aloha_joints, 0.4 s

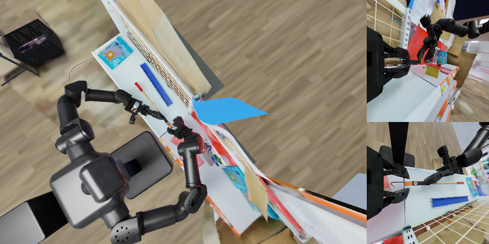R joints -76 -24 86 -89 -48 46 49, 398 77 92, -27 56 -79, 96 9 -26, 35. L joints -2 68 -41 -98 -40 -28 26, 386 160 83, 56 -82 -13, -26 -2 -97, 16. Camera 418 -52 1194, 6 10 -99, 84 -55 0
[-0.040, 1.185, -0.719, -1.708, -0.692, -0.494, 0.460, 0.17, -1.322, -0.418, 1.497, -1.549, -0.841, 0.806, 0.848, 0.37]

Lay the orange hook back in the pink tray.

[-0.039, 1.186, -0.719, -1.708, -0.693, -0.493, 0.459, 0.00, -1.318, -0.406, 1.504, -1.542, -0.831, 0.802, 0.845, 0.00]
